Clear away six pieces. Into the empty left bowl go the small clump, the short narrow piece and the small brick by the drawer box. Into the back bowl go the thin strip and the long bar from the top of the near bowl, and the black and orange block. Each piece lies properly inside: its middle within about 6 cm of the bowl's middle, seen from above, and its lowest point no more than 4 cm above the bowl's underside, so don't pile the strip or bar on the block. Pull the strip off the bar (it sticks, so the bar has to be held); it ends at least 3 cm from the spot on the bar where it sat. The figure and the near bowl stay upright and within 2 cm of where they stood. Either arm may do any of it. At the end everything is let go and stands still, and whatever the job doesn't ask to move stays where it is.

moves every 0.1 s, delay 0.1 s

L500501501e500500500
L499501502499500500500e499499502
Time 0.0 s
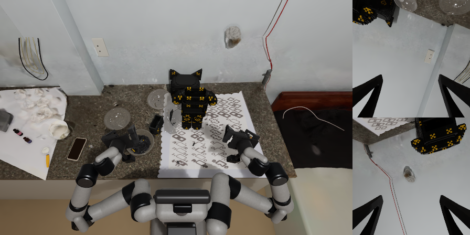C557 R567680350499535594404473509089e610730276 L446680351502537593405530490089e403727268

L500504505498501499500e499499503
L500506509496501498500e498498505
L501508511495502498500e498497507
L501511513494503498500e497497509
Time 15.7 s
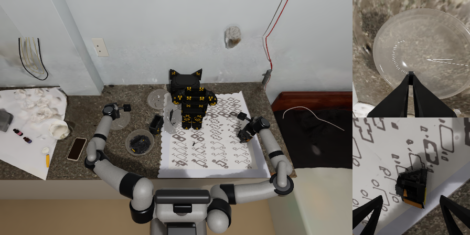C557 R610766390484598513566500575089e612708297 L401766422488596525526527407007e416701320

R500499503e500489503 L504534502
R497494504 L504530500
R497494504 L504521502
R498499501 L503517502
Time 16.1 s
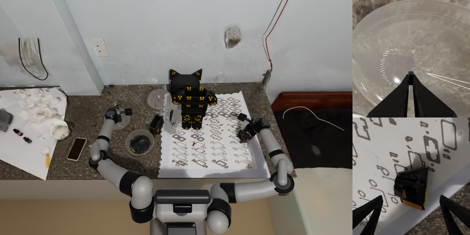C557 R611767390485598513566500575089e612706298 L401779422489596525526527407007e418707322

L503511501500501500514
L504505501499501500514
L503500502500501500512
L504500502
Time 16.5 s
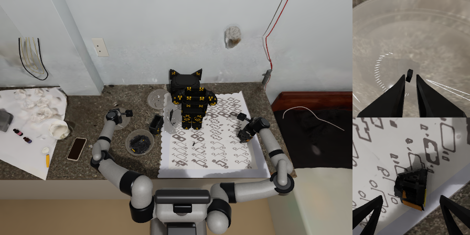C557 R610767390485598513565500576089e612706298 L401782422489596525525527407018e419709323

L503499501
L503499501
L502499501
L502499501
L502500501
L502491501
L501482500
L500474500
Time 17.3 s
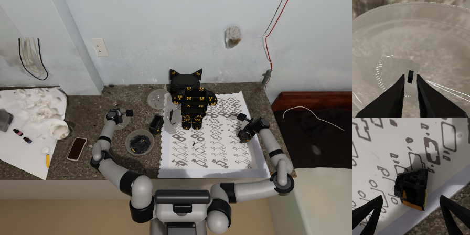C557 R610767390485598513565500576089e612706298 L402781423490596525524527407019e419709323

Re500494501 L495471500
Re500493501 L495477499
R499497502 L497484497
R499497502 L497492497
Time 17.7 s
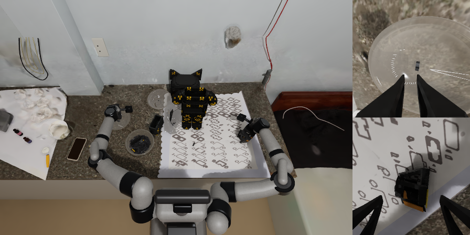C557 R610768390485598512565501576089e612705298 L403771424490596526523528407019e418705322

L496492498
L496492498
L496490498
L497490498
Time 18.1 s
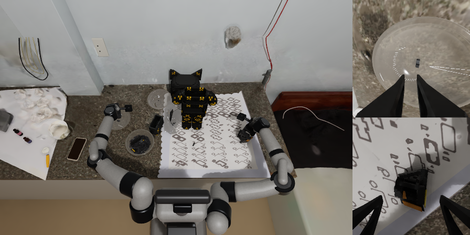C557 R610767391485598513565500576089e612705298 L403768423490596526523527407019e418703321

L497492498
L496493498
L497492498
L496494498
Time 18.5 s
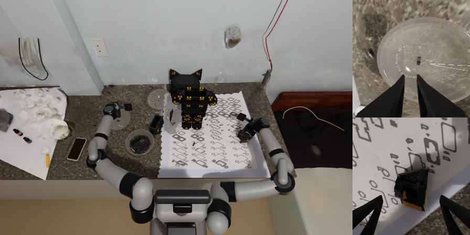C557 R610767390485598513565500576089e612704298 L403766423490596526523527407019e417702321

L497496498
L497499498
L497500498
L497500498
L497500498
L497500498
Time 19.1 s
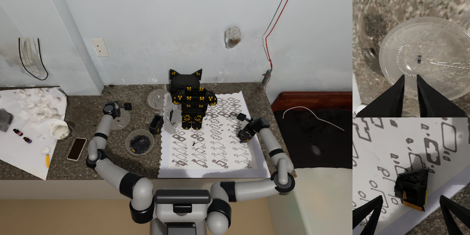C557 R610767390485598513565500576089e612704298 L403764423490596526523528407019e417701321

L498499499
L498499499
hold
hold
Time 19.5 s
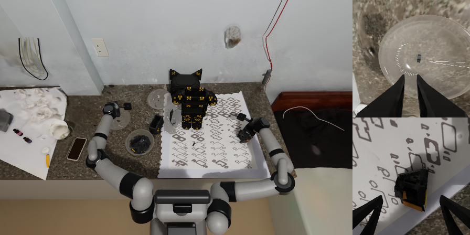C557 R610767390485598513565500576089e612704298 L402764423490596526524527407019e417701320

hold
hold
R500507500500503500500 L512499496499506501500
R499515500500507500500 L524498491497512502500
R500518499499506500500 L533495490497516503506
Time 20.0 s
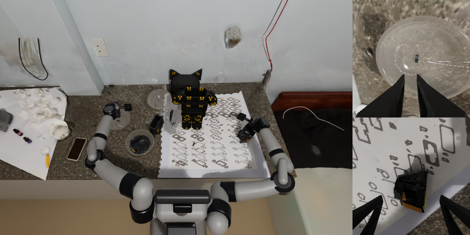C557 R609768391485598515567499574089e612705298 L404765421489596524520526406019e416700319

R501519498498503500500 L535493490497517503505
R503515500 L534494489497517503506
R502514501 L533495488497518503500
R501515501 L533495488497518503500
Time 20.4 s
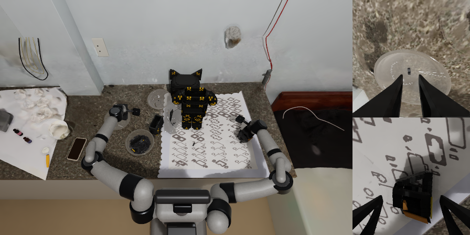C557 R609776390485598513570501572089e611706300 L420763416491597521494521402027e415697316

R502514501e499495505 L534495488497518503500
R501509500501500500471e499492504 L534495489497518503500
R501500501501500499471 L534496488497518503500
R498493505502499500460 L533496488497518503500
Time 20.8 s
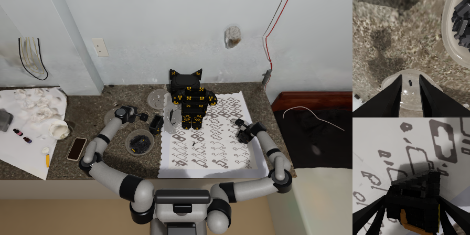C557 R610782389485598513570501571073e611705301 L432762412493598519474516405027e414694314

R500496503500500500461 L534497488497518503500
R501499501500500500460 L534497488497518502500
R501499501500500500460 L536498488497519502500e500503502
L536498488497519502500e501504504
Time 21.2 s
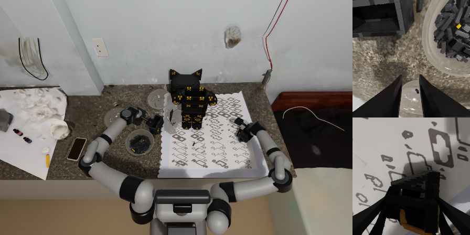C557 R609781390485598514570501572069e611704301 L444761406493599516452510413027e415693314

L538501487497519501500
Re499494502 L538502487497519501500
Re499493502 L539500488497519502500
R500491500 L539501487497519502500
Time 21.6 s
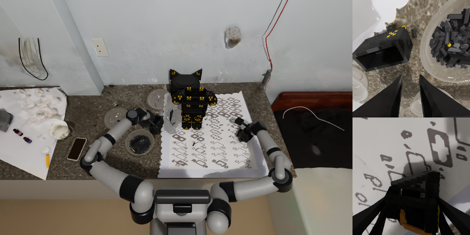C557 R610781390485598513570501571069e611703301 L459761400495599512430505429027e416694316

R499482501 L540499488498520501500
R499477500 L539500488498520501500
R501478498 L538501487498519501500
R501489496 L539501487498519501500
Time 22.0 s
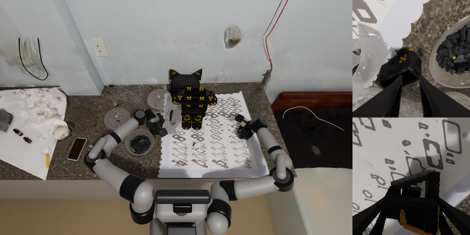C557 R609773392485598515569499573069e611701301 L471761396496599510416502445027e419695319

R501499496 L539501487497519501500
R501504495 L539501488498520501500
R501505494 L538501488498519501500e518499515
R501505495 L536502490498518501500e520497515
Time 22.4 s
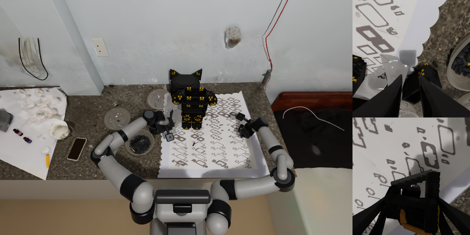C557 R609770392485598516569499573069e611700300 L486762390497600507405499468027e424697325

R501505495 L537501491498519500500
R500502497 L540501489498519499500
R500501498 L539502489498519499500
L538504489498519499500
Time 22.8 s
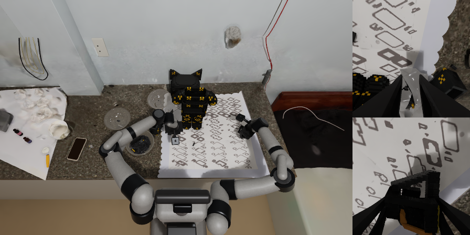C557 R609771391485598514569500572069e611700300 L499763385497600504400498492027e431697330

L538504490498518499500e529499515
L538505490498518500500e531497514
L539502490498519499500
L541503490498520498500
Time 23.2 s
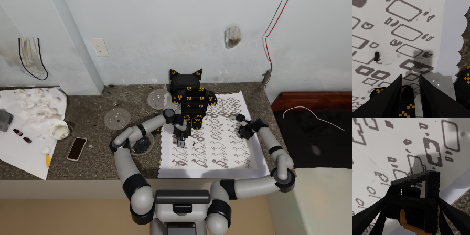C557 R609771391485598514569500572069e611700300 L513766381498600501401498516027e441698336

L537506491498519499500
L523507492499512500500e524499507
L518511494499509499500e519499504
L515512498500508499500
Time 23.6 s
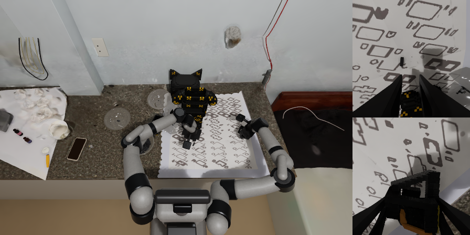C557 R609771391485598514569500572069e611700300 L524767378500600499407500536027e452701340

L516514495499508499500
L513509493498506499500
L508509497499503499500
L504510499
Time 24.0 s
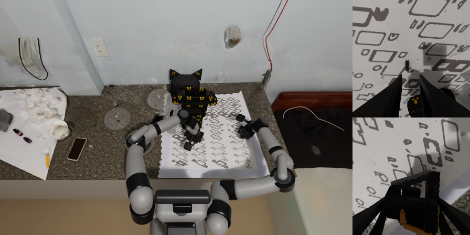C557 R609771391485598514569500572069e611700300 L528772378499600499410499543027e456703341

L504511497
L504509498
L505508498
L505508498
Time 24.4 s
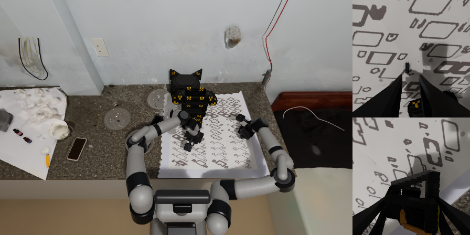C557 R609771391485598514569500572069e611700300 L528775378499600499410499543027e457704341

L504508498
L504508498
L504506498
L504503498
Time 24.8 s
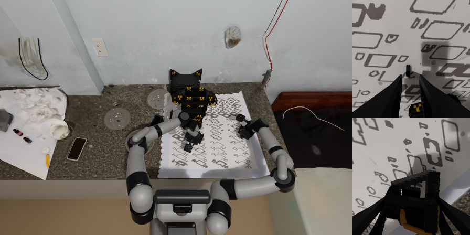C557 R609771391485598514569500572069e611700300 L528777377499600499410499544027e457706341

L503501498
L503501499
L503501499
L503501499
L502501499
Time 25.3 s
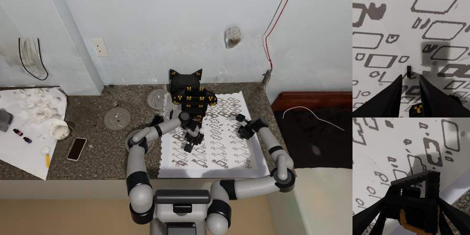C557 R609771391485598514569500572069e611700300 L529778377499600499410500544027e457707341

hold
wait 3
L501506501500502500500
L502512503500504500500
L502513501499504500500
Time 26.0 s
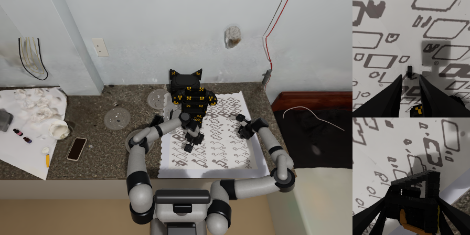C557 R609771391485598514569500572069e611700300 L529780378499600499411500545027e458708341

L503510499
L502508500
L501509500
L500506499500500500473
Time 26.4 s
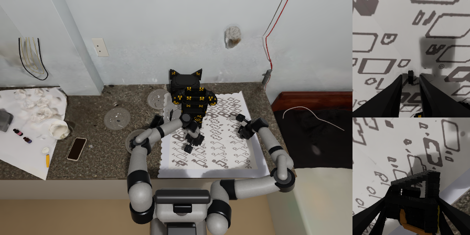C557 R609771391485598514569500572069e611700300 L530784378499600499412500547027e460711342

L500501499500500499473
L500499500500501499487
hold
hold
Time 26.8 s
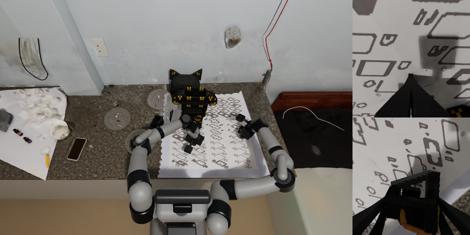C557 R609771391485598514569500572069e611700300 L530785378500600499412501547000e460712342

hold
L500484500
L500468500
L499456502
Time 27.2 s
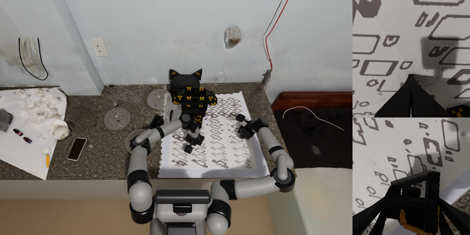C557 R609771391485598514569500572069e611700300 L531780377501600497412503547000e460709342

L497455503
L496473503
L497490503
L498499500
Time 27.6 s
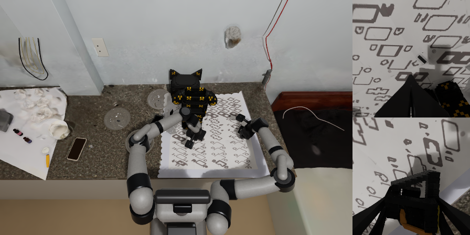C557 R609771391485598514569500572069e611700300 L531768378502600498412502547000e460701341

L497500500
L497501500
L497501500
hold
hold
